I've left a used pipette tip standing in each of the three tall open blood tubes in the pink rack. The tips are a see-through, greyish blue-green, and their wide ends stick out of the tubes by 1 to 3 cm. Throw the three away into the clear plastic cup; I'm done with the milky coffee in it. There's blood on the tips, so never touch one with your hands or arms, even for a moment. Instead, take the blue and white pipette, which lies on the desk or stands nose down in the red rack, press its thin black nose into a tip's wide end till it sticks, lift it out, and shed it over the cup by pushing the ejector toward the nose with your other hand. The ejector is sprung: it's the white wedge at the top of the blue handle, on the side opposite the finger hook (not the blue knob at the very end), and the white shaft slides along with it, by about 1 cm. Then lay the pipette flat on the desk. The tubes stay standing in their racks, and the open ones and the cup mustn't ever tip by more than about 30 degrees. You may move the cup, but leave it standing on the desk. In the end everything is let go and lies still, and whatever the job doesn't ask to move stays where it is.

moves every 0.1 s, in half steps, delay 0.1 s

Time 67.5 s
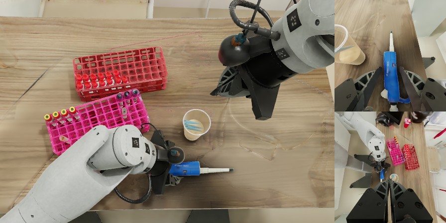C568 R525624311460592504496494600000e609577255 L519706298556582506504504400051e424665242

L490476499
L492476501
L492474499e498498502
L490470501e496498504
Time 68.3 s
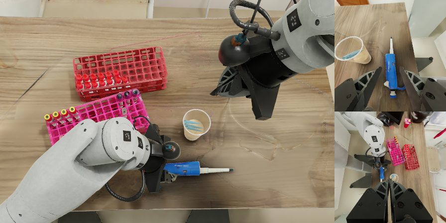C568 R525624311460592504496494600000e609577255 L516696298556582506504504400051e421663244

hold
hold
hold
hold
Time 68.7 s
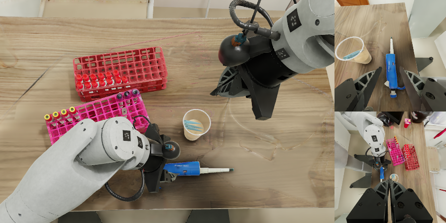C568 R525624311460592504496494600000e609577255 L516696298557582506504504400051e421663244

hold
hold
hold
hold
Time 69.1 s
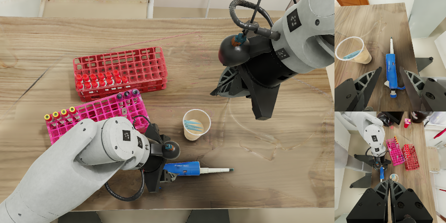C568 R525624311460592504496494600000e609577255 L516696298557582506504504400051e421663244

hold
hold
hold
hold
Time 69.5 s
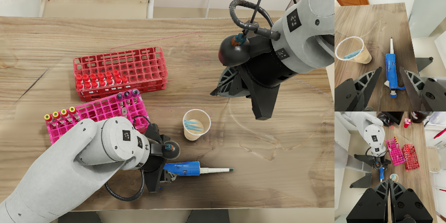C568 R525624311460592504496494600000e609577255 L516696298556582506504504400051e421663244

done
